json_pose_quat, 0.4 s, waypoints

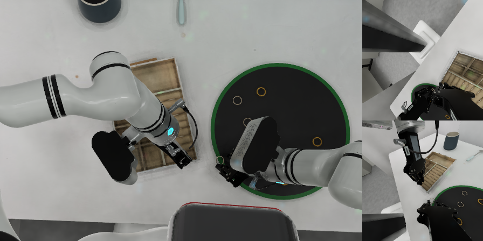R 206 -24 47, 8 51 -86, 90 -41 -16, 18. L 204 58 83, -15 -39 -91, 69 62 -38, 11. Camera 76 50 1067, 20 2 -98, 10 -99 0
{"right": {"position": [0.206, -0.024, 0.047], "rotation": [0.203, -0.823, -0.502, -0.174], "gripper": 0.018}, "left": {"position": [0.204, 0.058, 0.083], "rotation": [0.008, 0.383, 0.899, -0.212], "gripper": 0.011}}

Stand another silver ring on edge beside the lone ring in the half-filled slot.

{"right": {"position": [0.177, -0.006, 0.048], "rotation": [0.219, -0.790, -0.516, -0.248], "gripper": 0.014}, "left": {"position": [0.188, 0.053, 0.082], "rotation": [-0.015, 0.309, 0.910, -0.276], "gripper": 0.010}}
